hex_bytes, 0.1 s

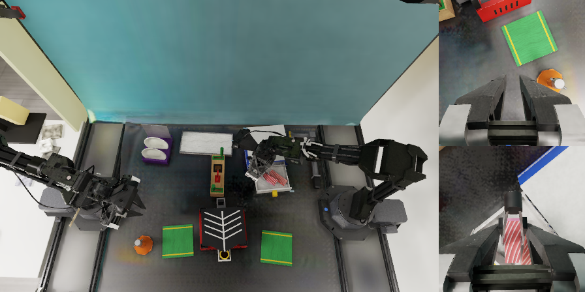R 152 921 366, -8 100 5, 55 0 84, 28. L -237 821 182, 55 82 -17, -30 0 -96, 14. Camera 1034, 1 90 44, 100 -1 0

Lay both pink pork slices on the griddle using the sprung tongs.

7FB7FD805800800800FFF800800800800800800C01
